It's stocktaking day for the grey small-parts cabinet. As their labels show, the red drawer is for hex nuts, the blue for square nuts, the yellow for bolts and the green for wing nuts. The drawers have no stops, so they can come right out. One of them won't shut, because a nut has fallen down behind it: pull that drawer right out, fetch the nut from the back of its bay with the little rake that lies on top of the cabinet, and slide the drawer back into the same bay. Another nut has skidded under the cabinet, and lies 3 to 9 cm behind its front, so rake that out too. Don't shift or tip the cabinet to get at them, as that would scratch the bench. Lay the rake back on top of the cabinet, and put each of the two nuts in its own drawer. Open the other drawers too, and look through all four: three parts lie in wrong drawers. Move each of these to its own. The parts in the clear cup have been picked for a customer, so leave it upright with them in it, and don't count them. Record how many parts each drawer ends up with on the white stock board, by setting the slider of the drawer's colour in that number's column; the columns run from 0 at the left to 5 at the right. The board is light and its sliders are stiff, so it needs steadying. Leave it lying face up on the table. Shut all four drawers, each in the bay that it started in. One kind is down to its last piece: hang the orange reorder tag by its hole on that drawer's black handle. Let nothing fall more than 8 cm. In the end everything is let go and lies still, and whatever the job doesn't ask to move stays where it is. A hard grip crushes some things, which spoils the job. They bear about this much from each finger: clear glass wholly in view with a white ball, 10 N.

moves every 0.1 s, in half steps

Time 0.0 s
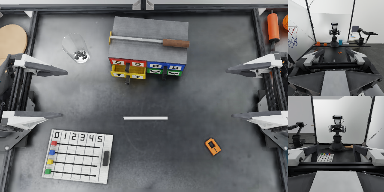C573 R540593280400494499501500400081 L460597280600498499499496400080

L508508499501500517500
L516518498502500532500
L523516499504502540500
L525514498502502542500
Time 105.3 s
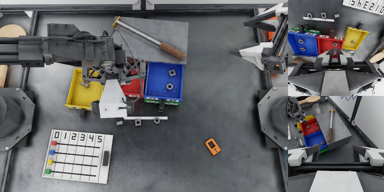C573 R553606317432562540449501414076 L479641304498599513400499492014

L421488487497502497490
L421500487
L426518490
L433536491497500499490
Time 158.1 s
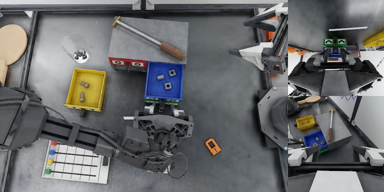C573 R553606317432562540449501414076 L514652288509571570401502511045

L499504507
hold
hold
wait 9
L501498517
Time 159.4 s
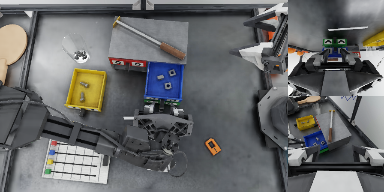C573 R553606317432562540449501414076 L513653289509571570401502510045

L502498532
L503488549
L501478560
L504472583
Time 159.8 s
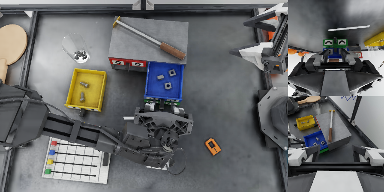C573 R553606317432562540449501414076 L514654290510572569401501514046

L505468606503494497500
L506470630503492497500
L504474646504490498500
L501476627503492497500
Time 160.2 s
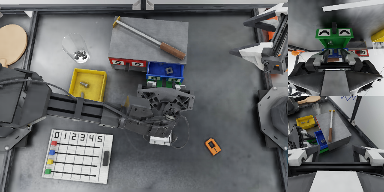C573 R553606317432562540449501414076 L515652309507571570401501510046

L505478585
L508480540
L507480527
L506480530
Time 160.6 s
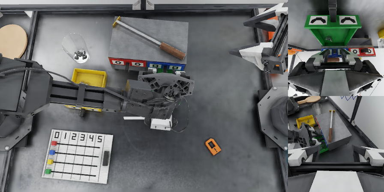C573 R553606317432562540449501414076 L516652316508571570401501511046

L503480529
L501480528
L499476529
L498478527
L497478519
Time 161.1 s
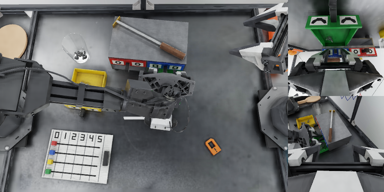C573 R553606317432562540449501414076 L517652316509572569401501512046

L498478510
L496480502
L495484498
L496482491
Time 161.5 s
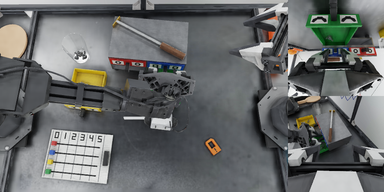C573 R553606317432562540449501414076 L516651316509571569401502512046

L496486486
L496490480
L497490477
L498492479
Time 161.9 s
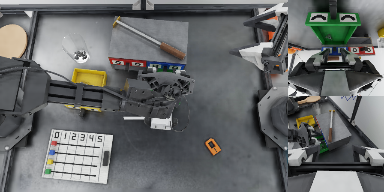C573 R553606317432562540449501414076 L516650316508571570401502510046

L500494478
L499496477
L501494476
L501494476
L501496482
